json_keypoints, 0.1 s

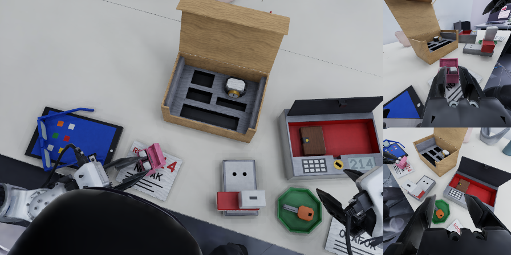R 249 -218 129, 48 62 -62, 78 -62 -2, 51. L 186 92 51, 72 -68 -15, -69 -72 -7, 20. Camera 96 -36 669, 29 10 -95, 33 -94 0
{"right": {"points": [191.4, -292.4, 203.2, 221.6, -196.0, 129.4, 276.9, -240.2, 128.2]}, "left": {"points": [100.1, 174.0, 69.1, 172.5, 78.1, 49.9, 200.3, 106.8, 52.9]}}

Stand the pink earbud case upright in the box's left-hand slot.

{"right": {"points": [191.4, -292.5, 203.0, 221.6, -196.0, 129.4, 276.8, -240.1, 128.2]}, "left": {"points": [104.0, 176.2, 95.3, 169.5, 74.8, 71.9, 207.5, 112.8, 75.4]}}
